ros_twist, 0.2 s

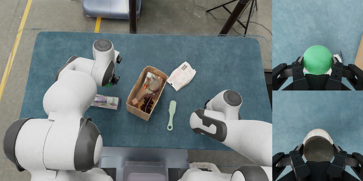R 316 -304 80, 0 0 -100, -98 18 0, 63. L 498 199 126, -3 7 -100, -40 -92 -5, 52. Camera 73 56 1139, 34 -1 -94, 0 -100 1

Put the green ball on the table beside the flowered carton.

right_twist: {linear: {x: 0.000, y: 0.000, z: 0.000}, angular: {x: 0.00, y: 0.00, z: 0.00}}
right_gripper: {position: 0.023}
left_twist: {linear: {x: 0.003, y: 0.007, z: -0.093}, angular: {x: -0.03, y: -0.05, z: 0.28}}
left_gripper: {position: 0.012}
